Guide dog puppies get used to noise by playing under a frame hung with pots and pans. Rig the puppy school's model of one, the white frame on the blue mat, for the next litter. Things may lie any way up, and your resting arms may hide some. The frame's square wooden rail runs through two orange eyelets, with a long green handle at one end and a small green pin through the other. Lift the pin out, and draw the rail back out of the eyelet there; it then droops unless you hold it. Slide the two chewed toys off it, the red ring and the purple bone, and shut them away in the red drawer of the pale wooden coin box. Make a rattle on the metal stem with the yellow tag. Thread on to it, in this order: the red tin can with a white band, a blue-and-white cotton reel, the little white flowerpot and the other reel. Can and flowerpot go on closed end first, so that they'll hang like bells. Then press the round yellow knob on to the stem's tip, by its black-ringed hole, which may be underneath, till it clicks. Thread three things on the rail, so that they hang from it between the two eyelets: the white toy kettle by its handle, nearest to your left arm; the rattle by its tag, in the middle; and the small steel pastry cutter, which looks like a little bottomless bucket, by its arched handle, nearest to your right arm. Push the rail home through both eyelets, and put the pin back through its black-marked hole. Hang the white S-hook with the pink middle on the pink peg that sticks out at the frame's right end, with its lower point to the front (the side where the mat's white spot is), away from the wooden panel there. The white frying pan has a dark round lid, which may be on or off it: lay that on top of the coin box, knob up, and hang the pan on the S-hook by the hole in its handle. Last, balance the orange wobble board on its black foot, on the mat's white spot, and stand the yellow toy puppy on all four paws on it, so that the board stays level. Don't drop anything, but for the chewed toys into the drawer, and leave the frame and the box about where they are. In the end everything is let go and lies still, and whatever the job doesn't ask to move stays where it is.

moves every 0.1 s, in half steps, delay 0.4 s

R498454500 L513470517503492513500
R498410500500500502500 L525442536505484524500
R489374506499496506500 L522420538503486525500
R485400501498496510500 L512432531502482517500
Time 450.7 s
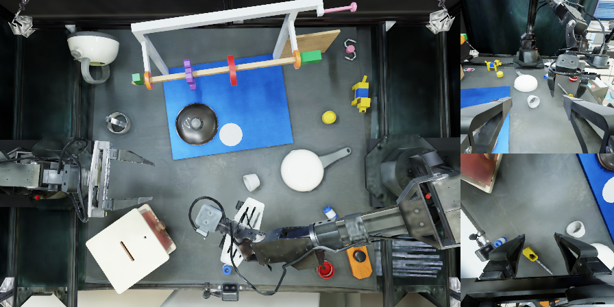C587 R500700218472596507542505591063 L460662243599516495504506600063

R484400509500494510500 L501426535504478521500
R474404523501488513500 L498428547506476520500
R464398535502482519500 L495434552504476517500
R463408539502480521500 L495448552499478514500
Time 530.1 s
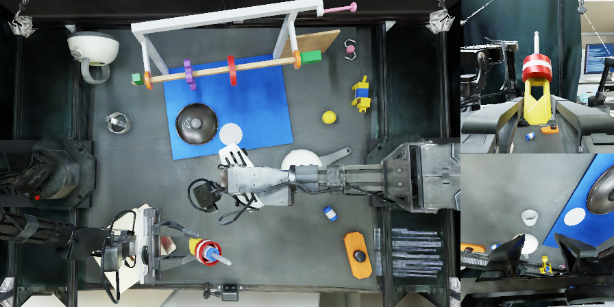C587 R512698248515599505456502590062 L485655211594465502498499600032

R503516484
R501516484503502497500
R501514486505502497500
R501508488
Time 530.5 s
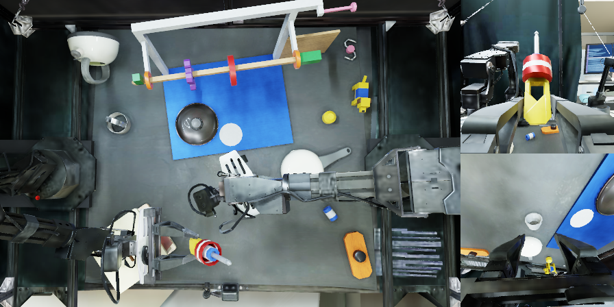C587 R512702245517598507459501591062 L485655211594465502498499600032

R498504489
R497498493
R497498493
R497498493
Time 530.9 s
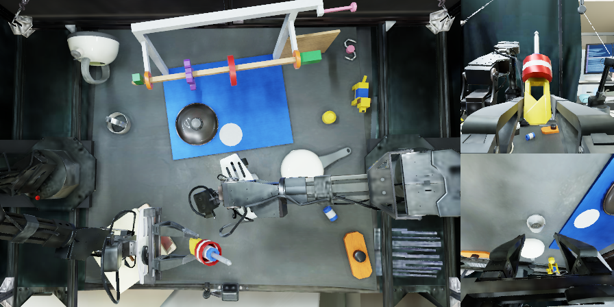C587 R512704244519598508461500592062 L485655211594465502498499600032

R497498493
R497498493
R497498493
R498498491
R497498493
R497498493
R497498493
R497498493
R497498493
R497498493
R499498494
R497498493
R497498493
R497498493
R497498493
R497498493
R498500491
R497498493
R497498493
R497498493
R497498493
R502518492
R506540491
R510554492
R512558492500496498500
R512546492
R510536494
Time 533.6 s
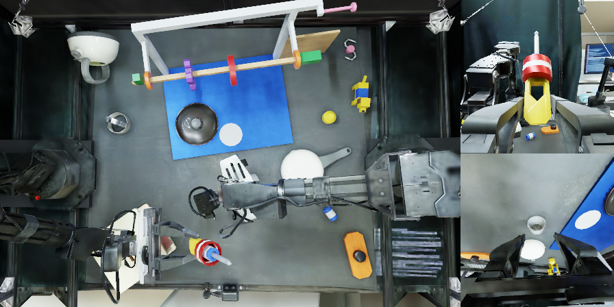C587 R512707243518598508461500592062 L485655211594465502498499600032

R507520495
R505510495
R505504495
R508506493
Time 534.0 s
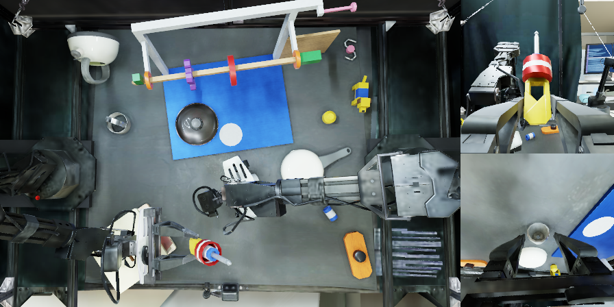C587 R514715243518598508461500592062 L485655211594465502498499600032

R505504495501496496467
R504502493500496498467
R503502495500498498480
R504502493502496498485
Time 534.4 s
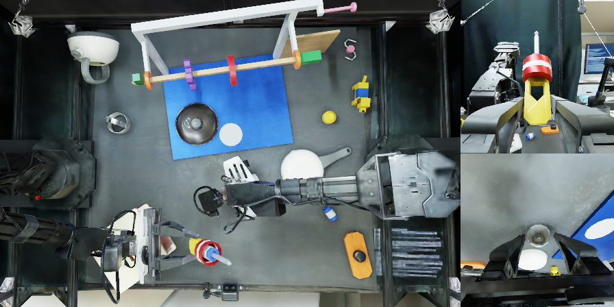C587 R514716243518598508461500592062 L485655211594465502498499600032

R504502493502496498485
R503502495500496498485
R499460496500498500490
R494418501500498502490
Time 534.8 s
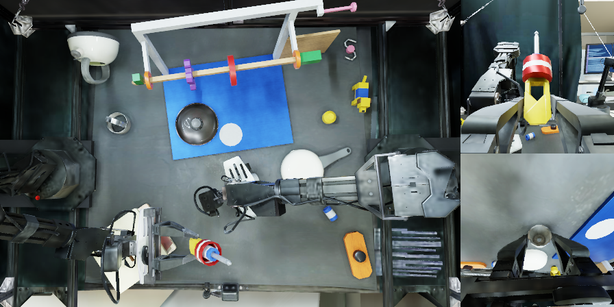C587 R514716243518598508461500592045 L485655211594465502498499600032

R488384518490490510490
R482370537478482516490
R483374541473478521490
R485380533471476520490
R486386509471472522490
R487390493473470523490
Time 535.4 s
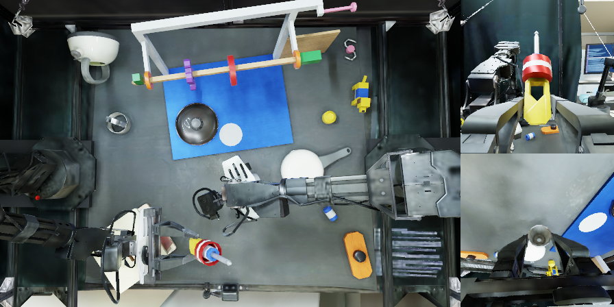C587 R513702245516599503454505589045 L485655211594465502498499600032

R492396482473468523490
R491396474472468525490
R494398470474468525490
R495398466474470527490
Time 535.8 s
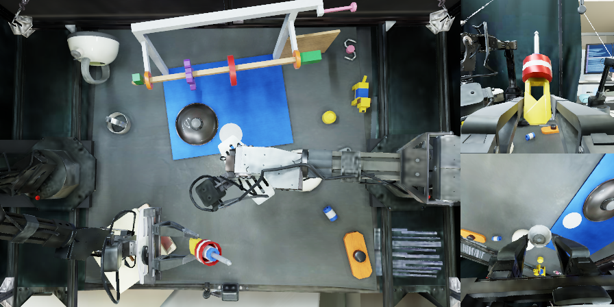C587 R511685249506599487439514578045 L485655211594465502498499600032

R498400461474468527490
R499400459474468527490
R503402460476468527490
R505402458476468527490
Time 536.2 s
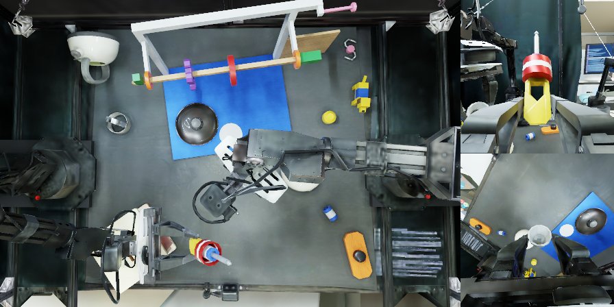C587 R509669244498596471423517562045 L485655211594465502498499600032

R507402459476468527490
R509404459476468527490
R511406457475468529490
R513408460477468530490
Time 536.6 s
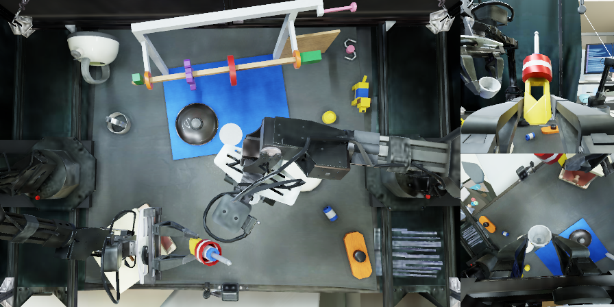C587 R509654237491589455411512543045 L485655211594465502498499600032

R513412460477468530490
R515414460477468530490
R514418464477468530490
R514422462477468530490
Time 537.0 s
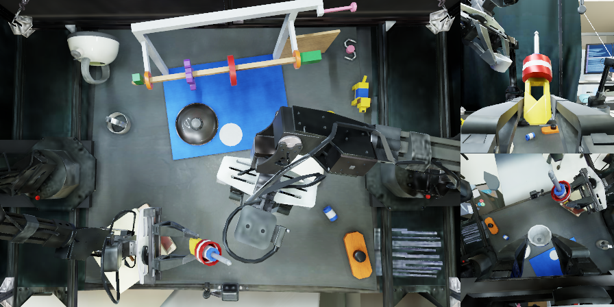C587 R510640230487580441403502524045 L485655211594465502498499600032

R510430463477468530490
R506438462478468528490
R503446458478468528490
R500454455478466526490
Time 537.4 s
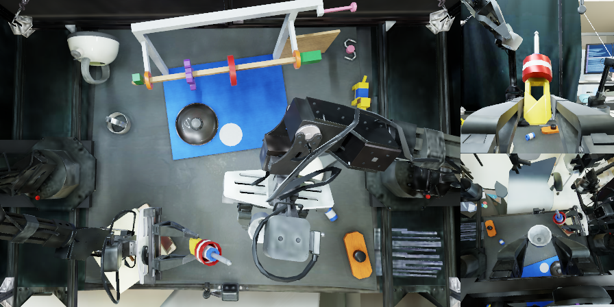C587 R512627223487569429401487506045 L485655211594465502498499600032

R491468449476466524490
R486474442476466525490
R481492438477468522490
R479504444480474516490
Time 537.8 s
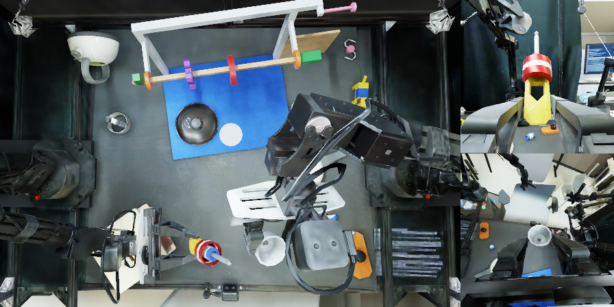C587 R513617217489557418405469491045 L485655211594465502498499600032

R480510453483480511490
R488506469489486506490
R492510480493492503490
R492512488
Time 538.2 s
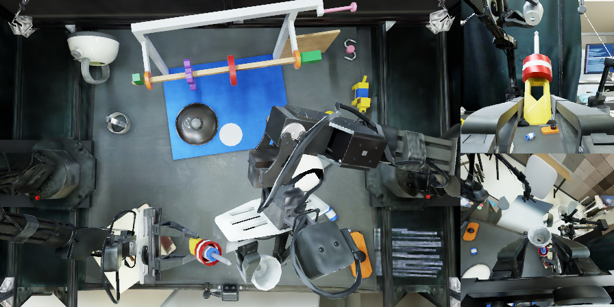C587 R509615209497545411413454480045 L485655211594465502498499600032

R490518488
R492522488499496496490
R495520487
R497520487
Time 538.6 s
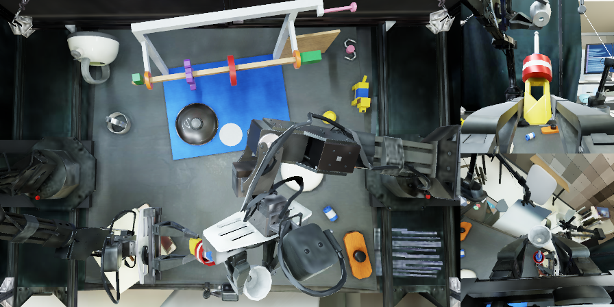C587 R507616207499541409416450478045 L485655211594465502498499600032

R494520489
R496518489
R498514489
R502510490
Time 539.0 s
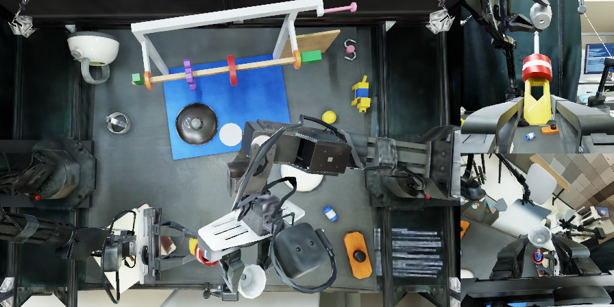C587 R505619206500541409416451478045 L485655211594465502498499600032

R503506488
R503506488
R503504488
R505504489
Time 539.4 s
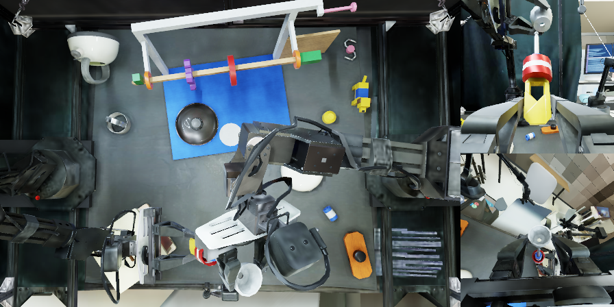C587 R504621206500542409416451478045 L485655211594465502498499600032

R504504491
R504504491
R503504488
R503504488
R502504490
R505504489
R503504488
R502504490
R502504490
R504502491
R504504491
R505504489
R504504491
R504504491
R504502491
R505504489
R504504491
R505504489
R505502489
R501504494
R498508500
R495508503
R497502505500500500490
R494502507
R494502509
R494502509
R492506507
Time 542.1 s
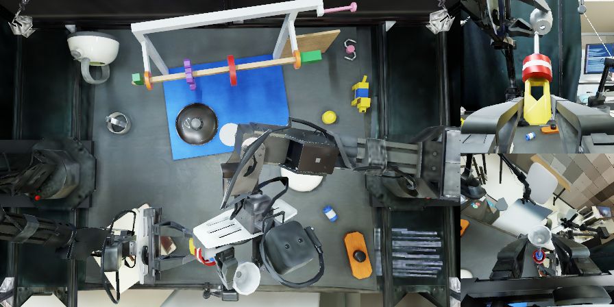C587 R504622206501542409415452477045 L485655211594465502498499600032

R490508506
R491510502
R491510502
R492510500
